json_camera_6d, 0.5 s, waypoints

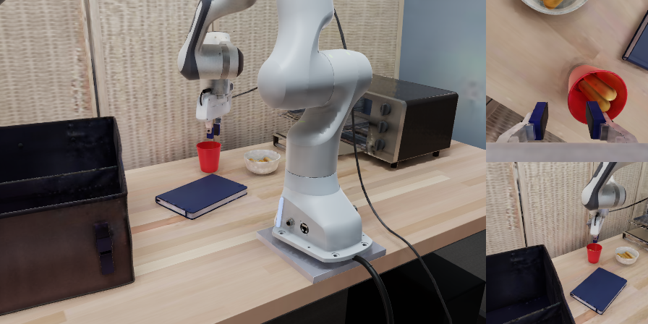R -92 -90 1450, -5 96 28, -32 25 -91, 41. Camera 549, 0 -93 -36
{"arm": {"position": [-0.092, -0.090, 1.450], "rotation": [0.945, 0.136, -0.297, -0.322, 0.249, -0.913], "gripper": 0.041}}

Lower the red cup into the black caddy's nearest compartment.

{"arm": {"position": [-0.089, -0.089, 1.444], "rotation": [0.946, 0.122, -0.301, -0.323, 0.239, -0.916], "gripper": 0.041}}
